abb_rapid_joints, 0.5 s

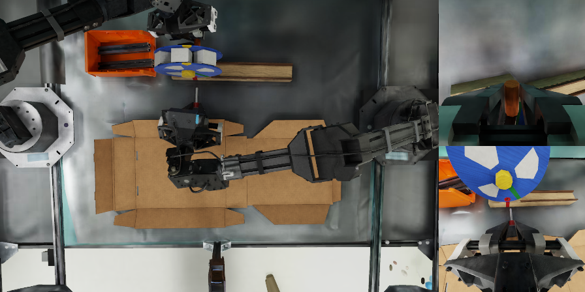R joints 11 54 -35 -45 93 112, 46 54 43, 75 -14 -65, -10 -99 9, 14. L joints 35 19 9 -22 49 -40, 215 48 81, -12 -37 -92, -3 -93 38, 14. Camera -22 5 864, -3 -1 -100, 0 -100 1
T_ROB_R: MoveAbsJ [10.9,54.3,-34.8,-44.8,92.6,111.7], vmax, fine, tool0;
T_ROB_R: g_MoveTo 13.9;
T_ROB_L: MoveAbsJ [34.6,19.0,9.3,-22.2,49.4,-40.3], vmax, fine, tool0;
T_ROB_L: g_MoveTo 13.6;

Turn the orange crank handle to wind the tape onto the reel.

T_ROB_R: MoveAbsJ [10.6,53.5,-34.5,-45.5,91.5,112.0], vmax, fine, tool0;
T_ROB_R: g_MoveTo 0.0;
T_ROB_L: g_MoveTo 0.0;
